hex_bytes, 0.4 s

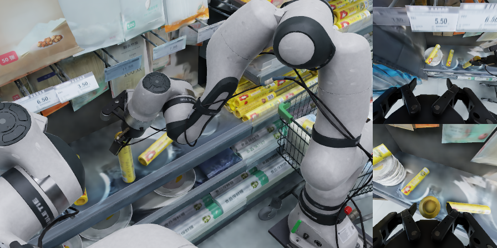R -209 882 845, -38 89 23, 53 0 85, 87. L -359 641 502, -32 86 39, 78 1 63, 89. Camera 1052, 0 68 73, 100 0 0

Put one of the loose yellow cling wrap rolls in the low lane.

8058097F17FA7FD7F5B82800800800800800800019
